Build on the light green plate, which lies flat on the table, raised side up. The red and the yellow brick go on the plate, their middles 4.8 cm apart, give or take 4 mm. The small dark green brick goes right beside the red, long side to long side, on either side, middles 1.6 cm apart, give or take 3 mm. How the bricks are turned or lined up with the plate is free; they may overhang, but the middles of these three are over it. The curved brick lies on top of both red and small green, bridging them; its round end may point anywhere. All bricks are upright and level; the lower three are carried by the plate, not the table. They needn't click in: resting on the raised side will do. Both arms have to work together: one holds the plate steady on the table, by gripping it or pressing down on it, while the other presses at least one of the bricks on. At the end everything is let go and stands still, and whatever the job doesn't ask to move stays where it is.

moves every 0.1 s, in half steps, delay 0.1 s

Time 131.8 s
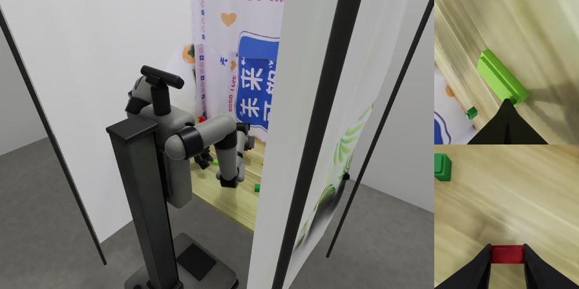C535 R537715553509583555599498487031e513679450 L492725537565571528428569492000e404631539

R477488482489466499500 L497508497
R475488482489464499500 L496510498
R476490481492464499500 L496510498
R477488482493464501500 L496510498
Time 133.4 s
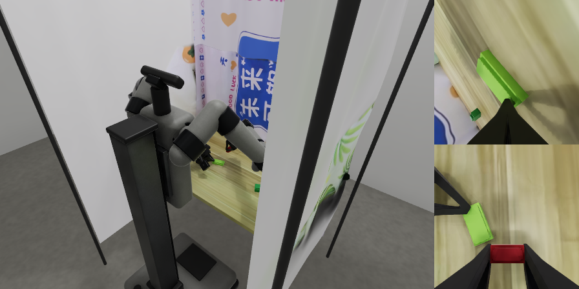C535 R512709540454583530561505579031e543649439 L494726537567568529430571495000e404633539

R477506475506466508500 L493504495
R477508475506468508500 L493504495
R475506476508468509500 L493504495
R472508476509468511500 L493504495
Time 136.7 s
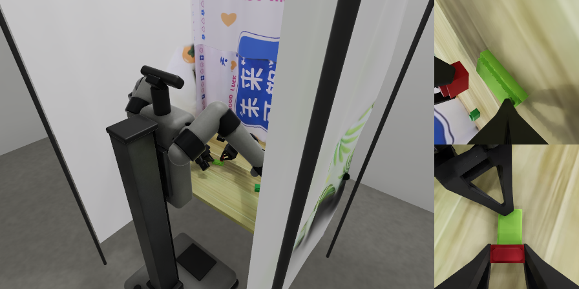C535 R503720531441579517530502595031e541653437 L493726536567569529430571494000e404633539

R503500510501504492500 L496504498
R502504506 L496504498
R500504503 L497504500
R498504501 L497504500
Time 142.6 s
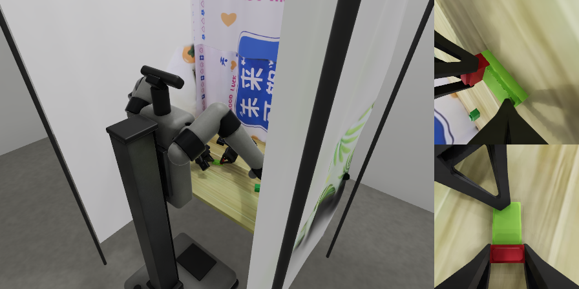C535 R504724533440577522533499594031e540656436 L493726536567569528430571494000e404633539

R502508493
R502508493 L497504500
R501508494 L497504500
R501508494 L497504500
R501508494 L497504500
R502508493 L497504500
R502508493 L497504500
R501508494 L497504500
R501508494 L497504500
R501508494 L497504500
R501508494 L500486500
R501508494 L503470500
R503508495497502500522 L502474506
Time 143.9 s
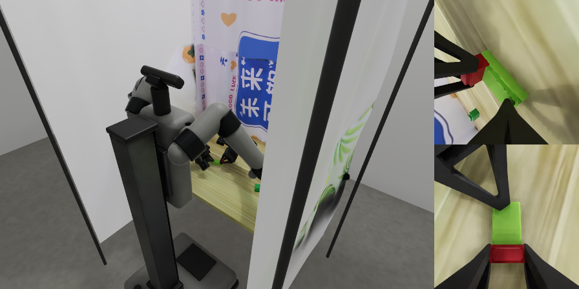C535 R504724533440577522533499594031e540656436 L492726535565571527428569492000e404633539

R503508495497502500522 L512476514
R505506496497500500515 L517478517505500493500
R508494504 L516480513505500493500
R507492505 L517480512505502493500
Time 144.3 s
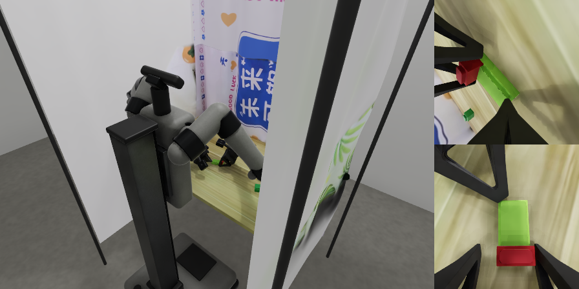C535 R503727531439577521533501594051e539656436 L490726535564572527427568491000e403631539

R504492505 L519480513505502493500
R504494505 L515482511505500496500
R501470502 L498466501
R500444500 L481448490
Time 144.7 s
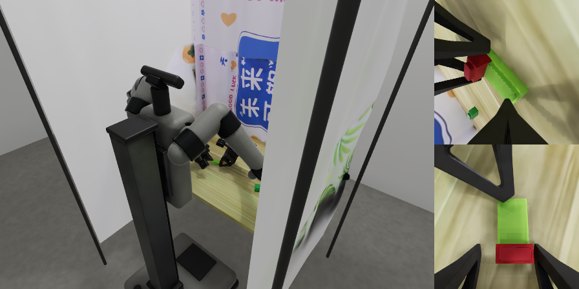C535 R503725531439577520533501594051e540655436 L492722535565571527428569492000e402629539

R525436502492508494500 L487450516488490502508
R557454500482518484500 L501464548477480506508
R573468497476524481500 L517474564474476506511
R572472500477522482500 L513484557472476507507
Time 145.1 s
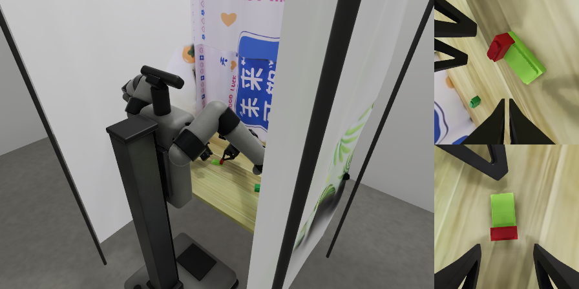C535 R511716532447582519541506591051e543649436 L492715540562575525428566479005e399623539

R541484500487512490500 L504498530484486506500
R541488500490514491500 L505498535484484506507
R558492498483520486500 L507502546476478509507
R546492498487516490500 L509500542484484506500
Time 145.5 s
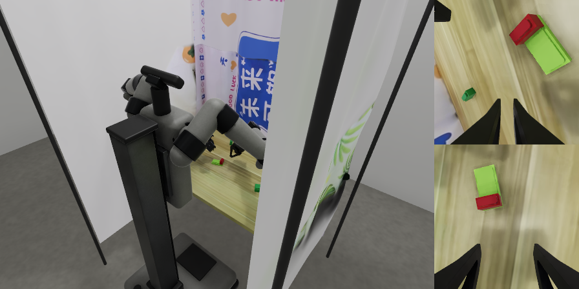C535 R523713531458590514555513583051e545643439 L495712549554581520431557456015e399621539

R549488503490516488500 L508502538485484507507
R555488504486520486500 L511506538476480509506
R545490504490514488500 L514498538485484504500
R546488506491514486500 L514500535487484506507
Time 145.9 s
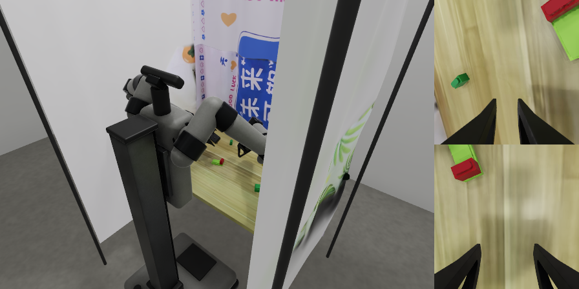C535 R533711531467594511564514575051e546640441 L496711557549585518434550444020e401622540

R554492502487520485500 L512506539478476511507
R543496501491516489500 L514500538487482506505
R545490507493516488500 L512500537487482506507
R556494505489520483500 L512506542479476512507
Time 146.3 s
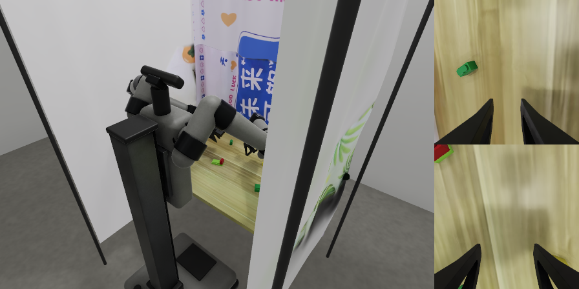C535 R542710531476597508574513567051e546636445 L499711564544589514440541431027e404623542

R545494504491516486500 L514500538485482507500
R542492507494514487505 L514500533487482506507
R554498502492520484505 L514504538481476511507
R544498500493516488500 L514500538488480507500
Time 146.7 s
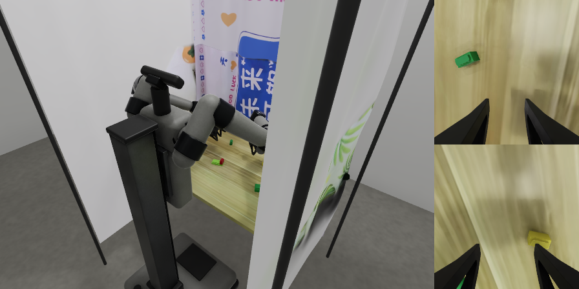C535 R553709531487599504583508556054e545634449 L500711571536593509448528419036e409625543

R542504504494516487500 L515500534488482507507
R549512506492520484500 L515504537483476511506
R539510504494516487500 L517500536488480507500
R511516507501506494500 L519496529489484506507
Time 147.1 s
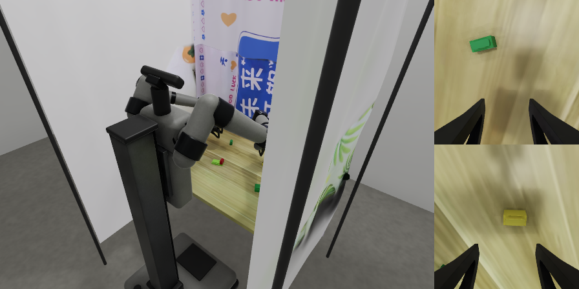C535 R564711530498600498590503543055e543634454 L503711582529596506462517409042e418628544

R499526508 L513502528488482510507
R498534504 L515500534489480509505
R499528498 L514494520494488505500
R498510504 L513498515495492504507
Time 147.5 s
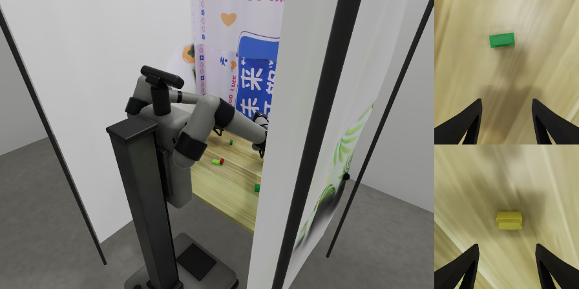C535 R564715530499600498591502542055e542636456 L505712585524597501470508405048e424629544

R499500508 L507500518495490507507
R499500508 L505498522497488505500
R499500506 L508496516497492503500
R501500504 L507498512497494503500
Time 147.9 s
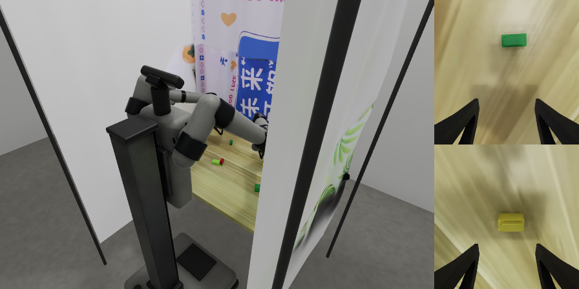C535 R564715530499600498590502543055e542636456 L506712589521598499477504403054e430629544

R500502503 L505500512497494505500
L505498512498494504500
L507496512497494503500
L506498511497494503500
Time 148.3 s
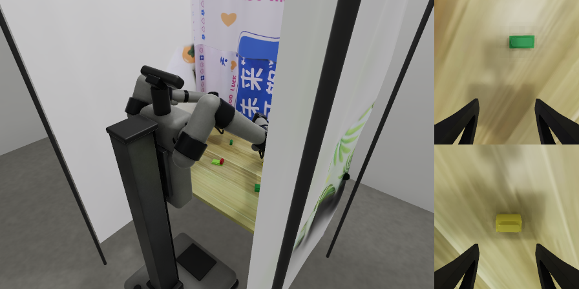C535 R564715531499600499590501543055e542636456 L507712591519598498480502402054e433629544

L502500509
hold
hold
hold
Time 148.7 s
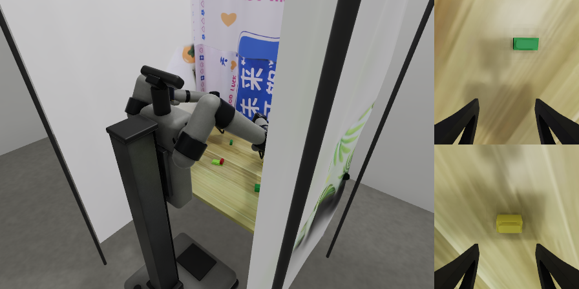C535 R564716531499600499590501543055e542637456 L507712591518598497482501402054e435629543

hold
hold
hold
hold
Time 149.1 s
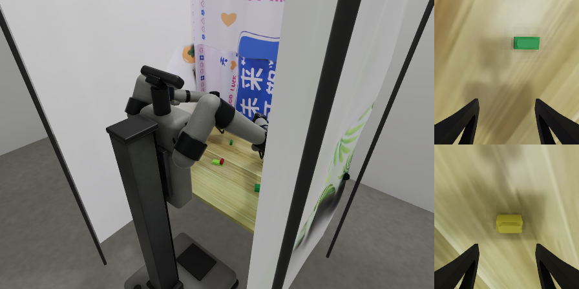C535 R564716531499600499590501543055e541637456 L507712592518598497482501402054e436629543

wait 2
R501516504
R501532504
R500538503
R500534500
R501518502
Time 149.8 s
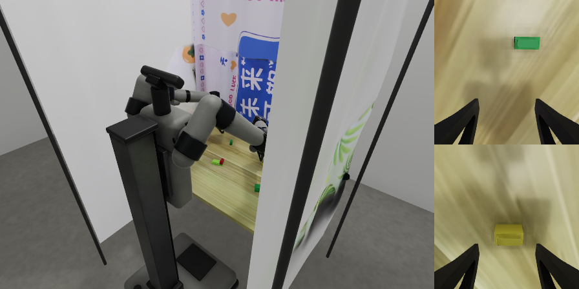C535 R564721532499600499590501543055e540639457 L507712592518598497482501402054e436629543

R503512500
R503514500
R503516497
R502514496
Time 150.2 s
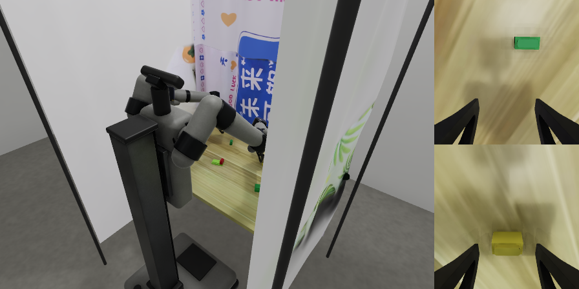C535 R564724532499600499590501543055e539641458 L507712592518598497482501402054e436629543

R503512497
R504512499499502498495
R503512497499502498495
R500508497500502500492
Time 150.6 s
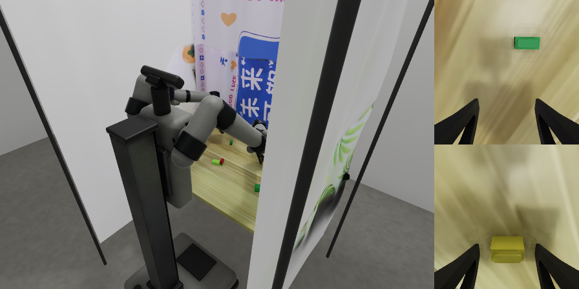C535 R564726532499600499590501543052e538642459 L507712592518598497482501402054e436629543

R503502497500500500492
R503500497499500498492
R505500496499500498492
R505500496499500498492
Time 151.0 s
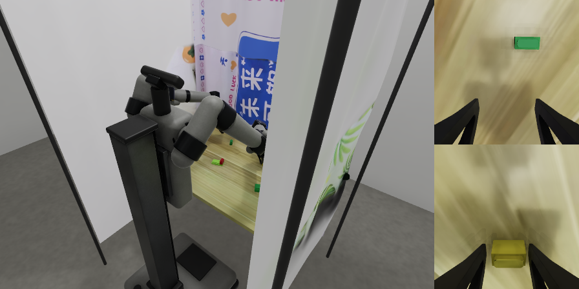C535 R563727532499600499590501543038e538643459 L507712592518598497482501402054e436629543

R503500497500502500492
R503500497498502501492
R503500497497500500492
R503500497500500500492
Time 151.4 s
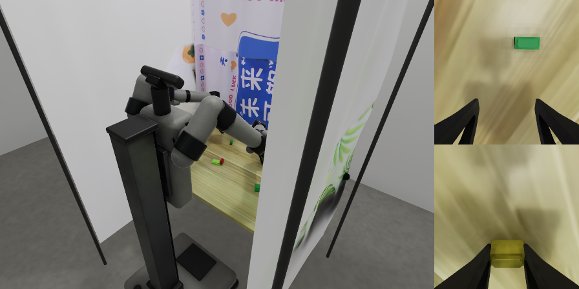C535 R564727532500600499591501542031e538643459 L507712592518598497482501402054e436629543

R497500500500500500495
R497500500500500500506
R496500501
hold
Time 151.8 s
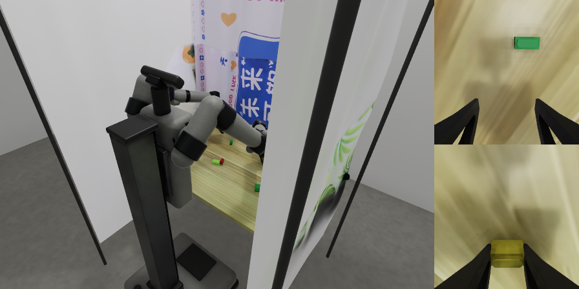C535 R564727532500600499591500542031e538642459 L507712592518598497482501402054e436629543

hold
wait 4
R500474500
R500446500
R476442502498490501500
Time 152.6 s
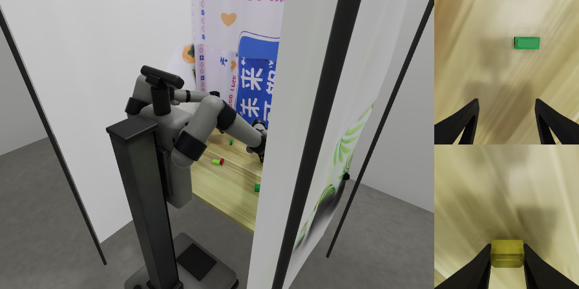C535 R561723533499600499590502543031e539641459 L507712592518598497482501402054e436629543

R459450500498480501500
R436466501498474504500
R461480496497484503500
R465486495497488500500
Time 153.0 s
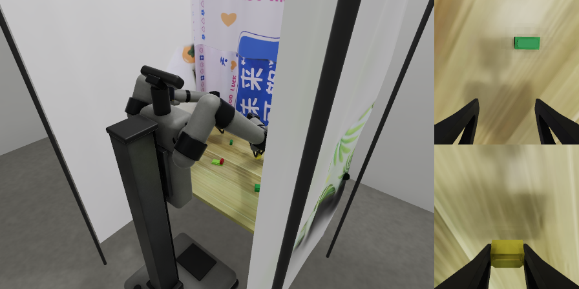C535 R552716534497600499584503555031e541637457 L507712592518598497482501402054e436629543

R450484500498482501500
R427484503498476504500
R450488503498482504500
R451488504498484501500
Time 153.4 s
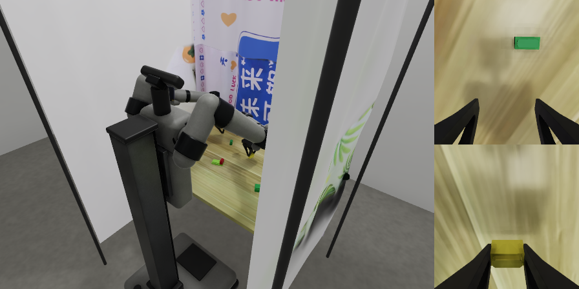C535 R541714534496600497576505565031e541635456 L507712592518598497482501402054e436629543

R439488504498480501500
R423490504498474504500
R447490505500482503500
R444490508500482503500
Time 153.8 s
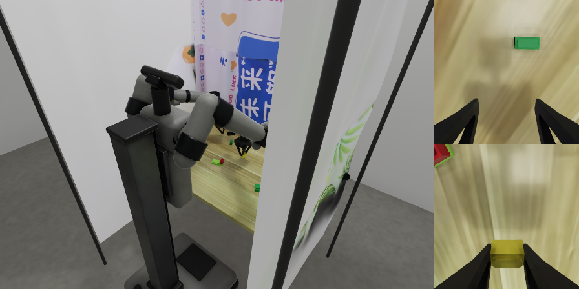C535 R531713533496600495568506573031e540634457 L507712592518598497482501402054e436629543

R435490507500478503500
R418490508498472504500
R441490510500480503500
R444492510500480503500
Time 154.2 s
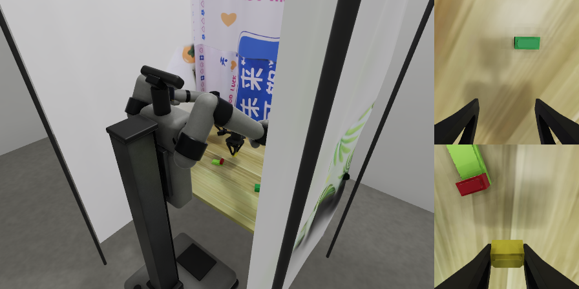C535 R518712534494600494557509582031e539633460 L507712592518598497482501402054e436629543

R435494507500478503500
R417494507501472504500
R440492509501478504500
R447496508500480503500
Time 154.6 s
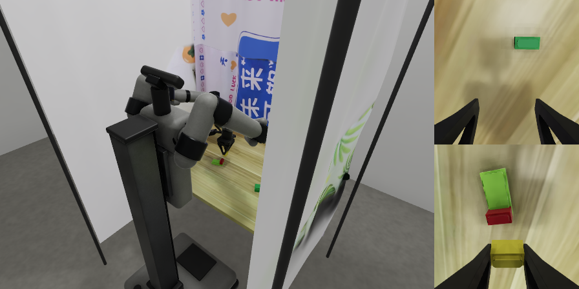C535 R506711535492599493545510589031e537633463 L507712592518598497482501402054e436629543

R448502507501480502500
R440504506500478503500
R453502506500484503500
R461502504500486503500
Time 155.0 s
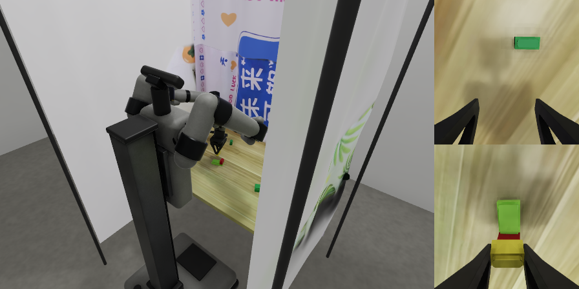C535 R496711536491599492534510594031e534634466 L507712592518598497482501402054e436629543

R481514503502494499500
R496520501502498496500
R502524499503502495500
R504518502503502495500
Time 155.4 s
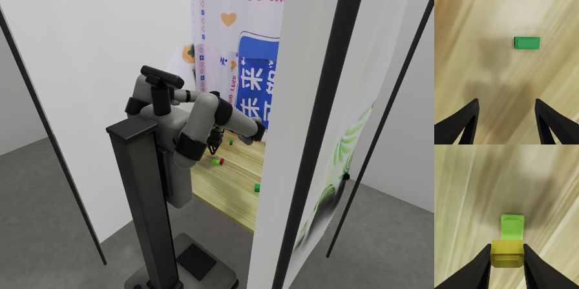C535 R493713536492599493531509595031e533635467 L507712592518598497482501402054e436629543

R503514503
R501512504502502496500
R503514503
R501514502503500497500
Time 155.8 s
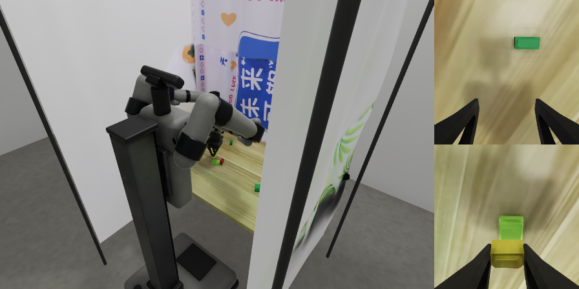C535 R493716536494600494533508594031e532637467 L507712592518598497482501402054e436629543

R503514503505500496500
R504510502
R503506500
R503502503
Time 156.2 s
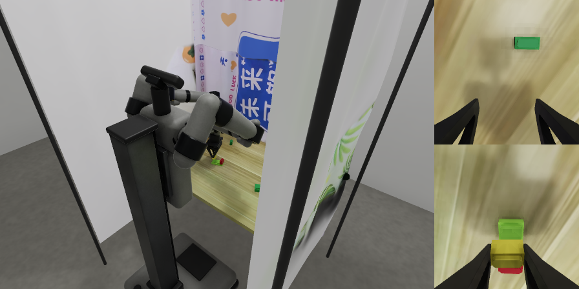C535 R493718536495600495533506594031e532638467 L507712592518598497482501402054e436629543

R503502503
R503502503
hold
hold
hold
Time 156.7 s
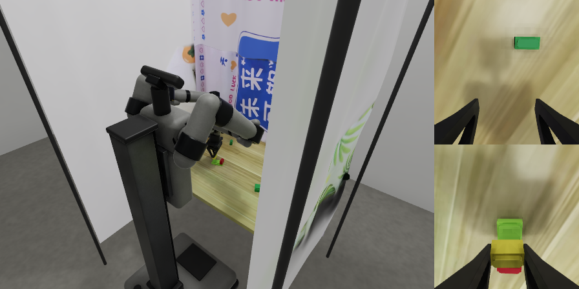C535 R494718536496600496533505594031e532638467 L507712592518598497482501402054e436629543

hold
R495504504500498500500
R489508506500496500500
R488514505502496499500
R491516502
R496518498502500499500
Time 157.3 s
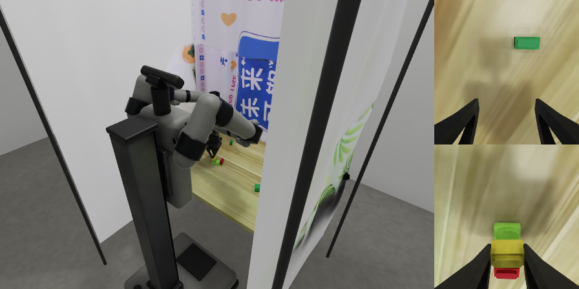C535 R493720537497600496532504595031e531639468 L507712592518598497482501402054e436629543

R498514501503500497500
R496508501
R498506501
R501508502502502499500
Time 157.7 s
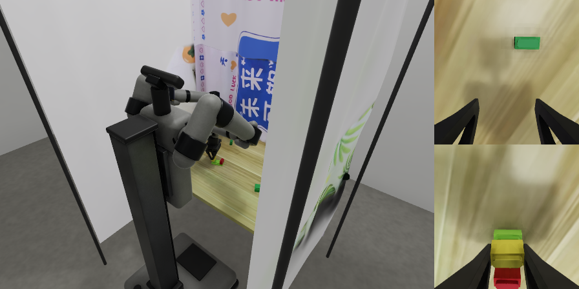C535 R492722537498600498532503595031e530641468 L507712592518598497482501402054e436629543

R500510500
R497510500502500499500
R498504501
R500504497
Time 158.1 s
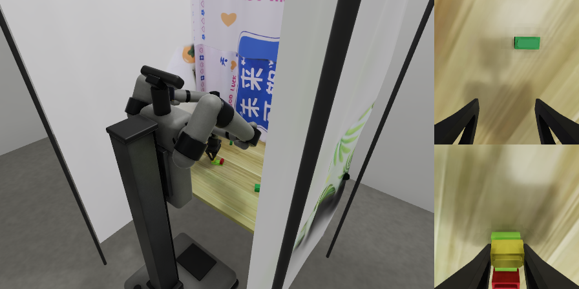C535 R492723537499600499532501595031e529641468 L507712592518598497482501402054e436629543

R502504496
R502504496
R502504496
R502504496
R499504496
R499504496
R499504496
R497502497
R497502497
R497502497
R497502497
R497504497
R498504494
R499504490
R498506488
R497506487
R500506487
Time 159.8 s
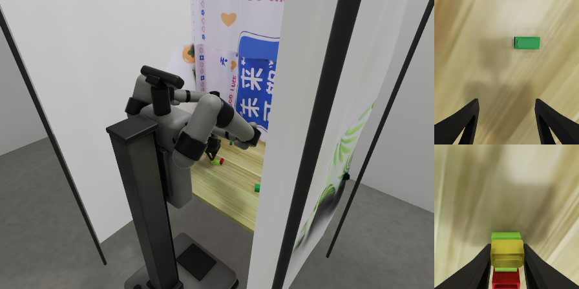C535 R492723537500600500532500595031e529642468 L507712592518598497482501402054e436629543

R499508490
R499510493
R499508496
R503506500
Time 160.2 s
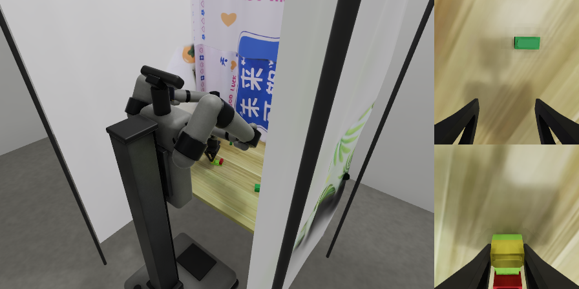C535 R491724536500600500532500595031e529642468 L507712592518598497482501402054e436629543

R503506500
R503506500
R503506497
R503506497
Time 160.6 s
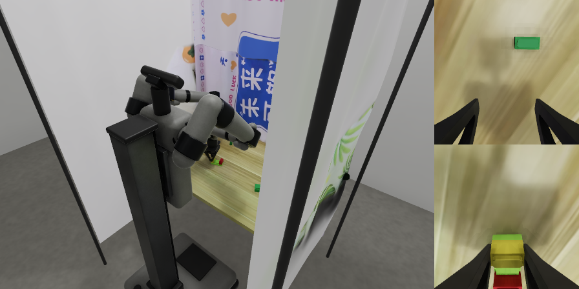C535 R491724537500600500532500595031e529643468 L507712592518598497482501402054e436629543

R503506497
R503506497
R503506497
R503506497
R503506497
R503506497
R503504497
R503504497
R503506497
R503506497499502498522
R503506497499502498522
R502502499500500500516
R502492506
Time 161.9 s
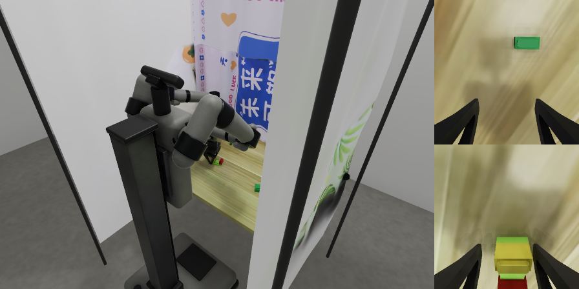C535 R491726535500600498532501595051e529643468 L507712592518598497482501402054e436629543

R502492506
R503496503
hold
R501470502 L516494484
R501444502 L534486469
R518440487497484500500 L549492459
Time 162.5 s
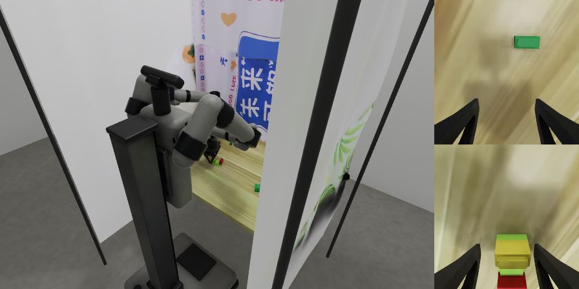C535 R491722536500600500531500595052e531640467 L508711591516599498484500401054e437630543

R537456472496468501500 L557504453
R556476458493462501500 L537530466
R558486451492462499500 L517546486
R556490448492462499500 L497542497
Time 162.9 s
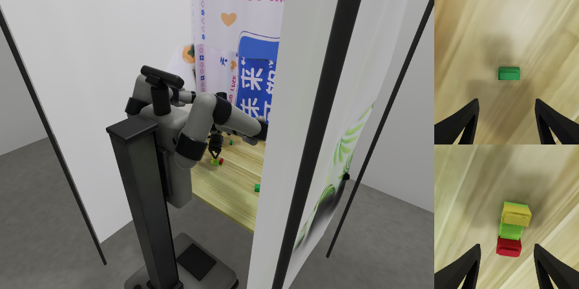C535 R498715532499600499511501599052e537631462 L518711584518598497482501402054e442631542

R556488451493462501500 L494520502
R558488454494462499500 L498504504
R558490451494460499500 L499500506
R557490450493460501500 L497502505
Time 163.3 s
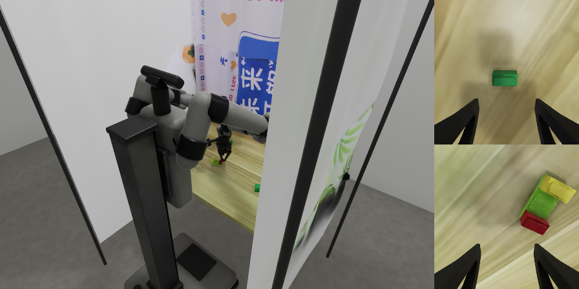C535 R508713522498600495479504598052e543622451 L517716583517598496482499402054e443633541

R558490451494460502500 L497502505
R560492453496462501500 L497502503
R564494455496464501500
R562494459496462501500
